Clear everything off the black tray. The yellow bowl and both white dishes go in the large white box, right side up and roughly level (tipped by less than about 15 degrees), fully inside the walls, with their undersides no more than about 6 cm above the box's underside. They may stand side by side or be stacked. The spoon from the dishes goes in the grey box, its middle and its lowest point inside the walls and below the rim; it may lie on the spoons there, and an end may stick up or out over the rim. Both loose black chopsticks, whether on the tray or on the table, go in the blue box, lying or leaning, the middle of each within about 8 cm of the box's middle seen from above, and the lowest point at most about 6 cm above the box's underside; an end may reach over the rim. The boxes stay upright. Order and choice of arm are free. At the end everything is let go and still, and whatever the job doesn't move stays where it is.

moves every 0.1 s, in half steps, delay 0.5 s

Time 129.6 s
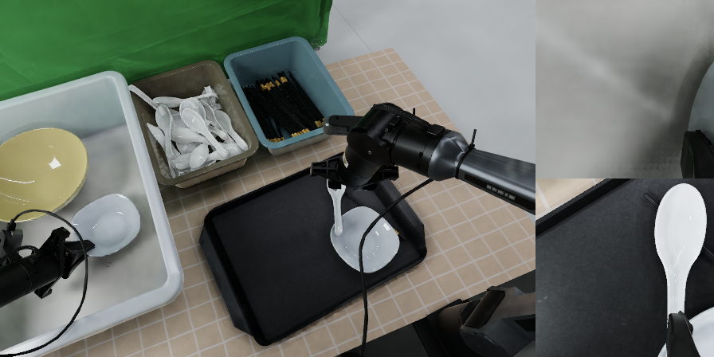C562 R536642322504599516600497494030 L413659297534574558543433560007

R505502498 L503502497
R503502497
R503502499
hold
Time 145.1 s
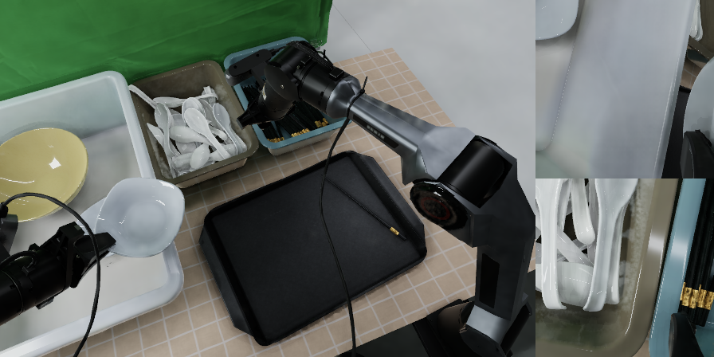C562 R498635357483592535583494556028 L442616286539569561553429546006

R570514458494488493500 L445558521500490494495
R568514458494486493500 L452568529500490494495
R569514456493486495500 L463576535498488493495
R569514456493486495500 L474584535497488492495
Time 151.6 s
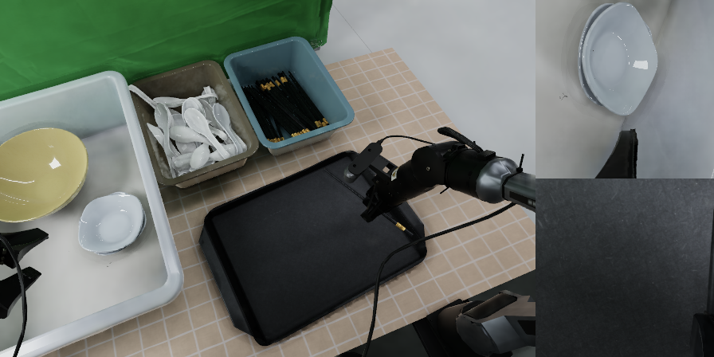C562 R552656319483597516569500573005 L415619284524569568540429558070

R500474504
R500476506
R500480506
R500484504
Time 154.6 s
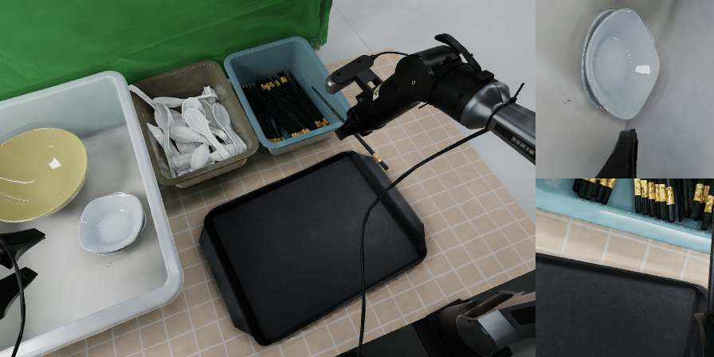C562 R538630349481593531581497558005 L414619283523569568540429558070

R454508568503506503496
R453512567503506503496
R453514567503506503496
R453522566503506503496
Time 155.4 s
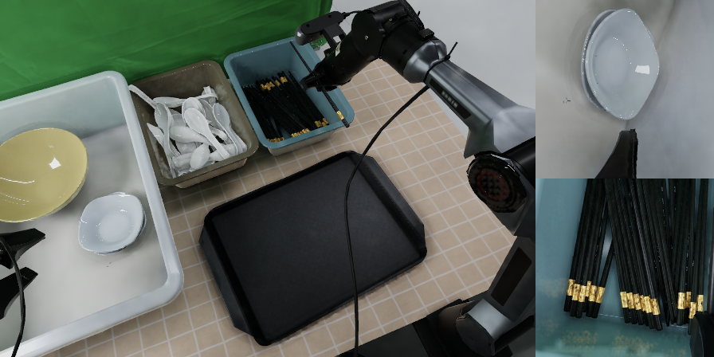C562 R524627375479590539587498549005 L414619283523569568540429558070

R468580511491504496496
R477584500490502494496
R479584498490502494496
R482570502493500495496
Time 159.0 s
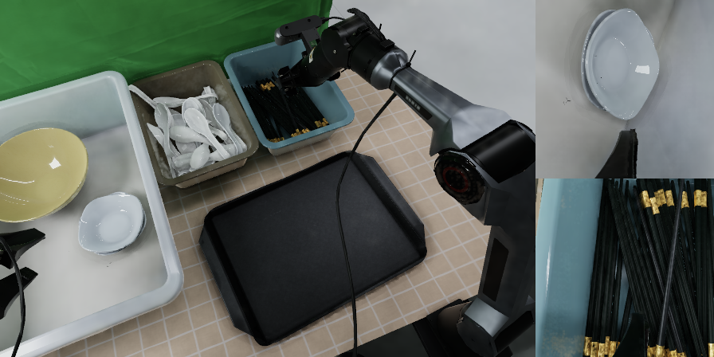C562 R516633379478586545590500544069 L414619283523569568540429558070

hold
hold
hold
hold
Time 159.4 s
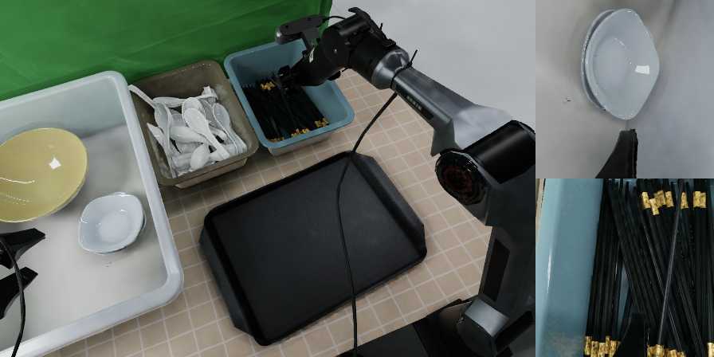C562 R516632379478586546590500544069 L414619283523569568540429558070

hold
hold
hold
hold
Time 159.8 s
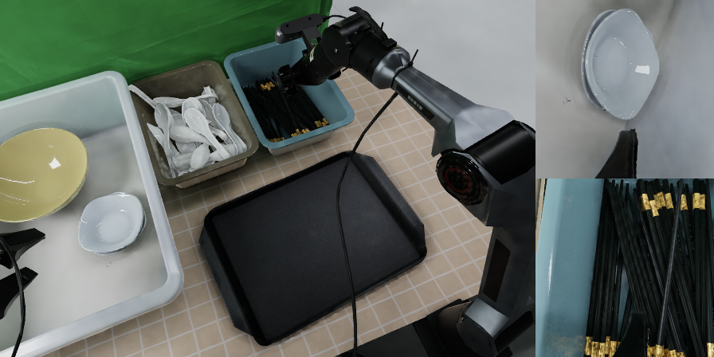C562 R516631379478586546590500544069 L414619283523569568540429558070

hold
hold
hold
hold
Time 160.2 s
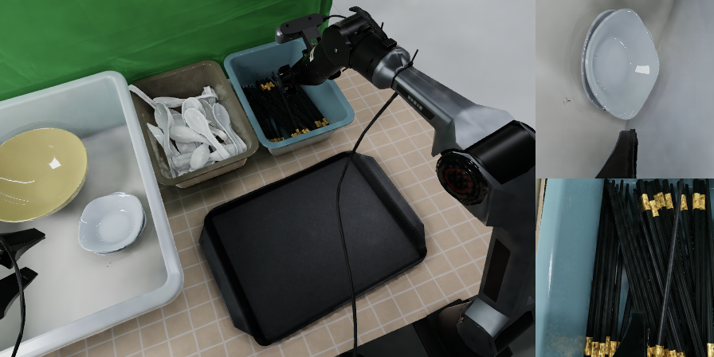C562 R516631379478586546590500544069 L414619283523569568540429558070

hold
hold
hold
hold
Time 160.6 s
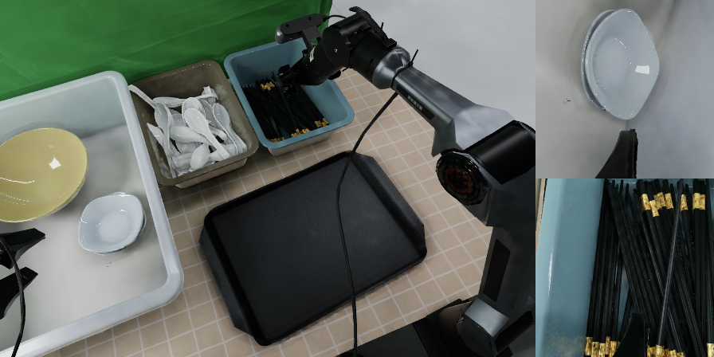C562 R516631379478586546590500544069 L414619283523569568540429558070

done
